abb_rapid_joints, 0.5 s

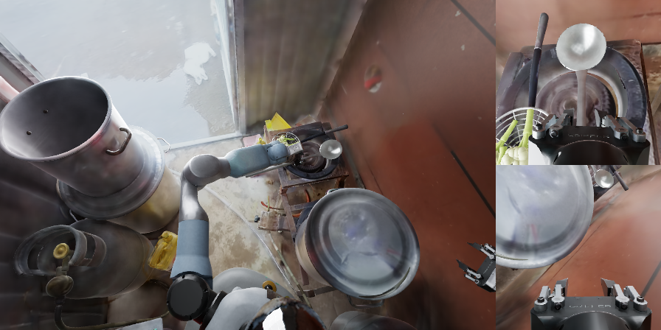R joints -43 -31 43 105 35 -20 -74, 435 -373 475, 52 4 -85, 85 -2 52, 50. L joints 149 58 -95 -65 -80 23 7, 743 122 60, 57 -34 -75, -69 -69 -21, 32. Camera 92 92 1155, 39 21 -90, 48 -88 0
T_ROB_R: MoveAbsJ [-42.9,-31.0,43.2,104.5,35.4,-19.9,-73.9], vmax, fine, tool0;
T_ROB_R: g_MoveTo 50.1;
T_ROB_L: MoveAbsJ [149.1,58.2,-95.4,-65.0,-80.3,23.1,7.0], vmax, fine, tool0;
T_ROB_L: g_MoveTo 31.9;

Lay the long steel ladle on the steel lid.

T_ROB_R: g_MoveTo 50.5;
T_ROB_L: MoveAbsJ [152.3,61.5,-95.4,-59.1,-80.1,21.2,7.5], vmax, fine, tool0;
T_ROB_L: g_MoveTo 33.0;
